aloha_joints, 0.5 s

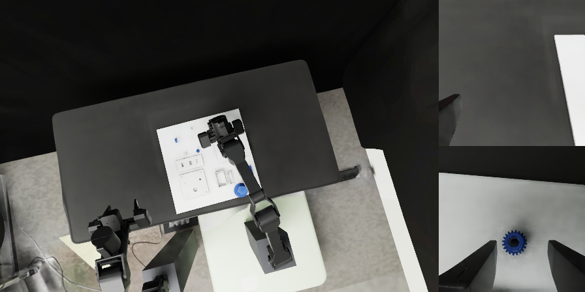R joints 11 134 115 -37 -1 4, 574 -135 64, 53 12 -84, 13 -99 -5, 33. L joints 0 70 73 -44 1 0, 351 248 268, 76 -1 -65, 0 -100 1, 86. Camera 340 -87 1203, 14 -3 -99, -24 -97 0
[-0.001, 1.216, 1.280, -0.775, 0.012, -0.005, 1.00, 0.191, 2.347, 1.999, -0.649, -0.013, 0.078, 0.38]

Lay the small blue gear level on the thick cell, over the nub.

[-0.001, 1.216, 1.280, -0.775, 0.012, -0.005, 1.00, 0.196, 2.424, 2.082, -0.676, -0.005, 0.007, 0.41]
